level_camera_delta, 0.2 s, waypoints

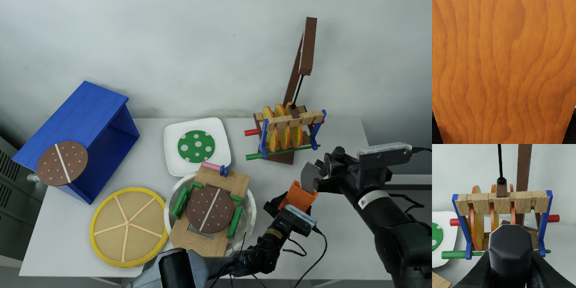R 236 539 283, -13 45 88, 99 0 15, 20. L 224 841 295, 57 26 78, 81 0 -59, 70. Camera 944, -2 86 51, 100 2 0

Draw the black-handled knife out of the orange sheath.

R500456499503500500480 L500500500500500500459
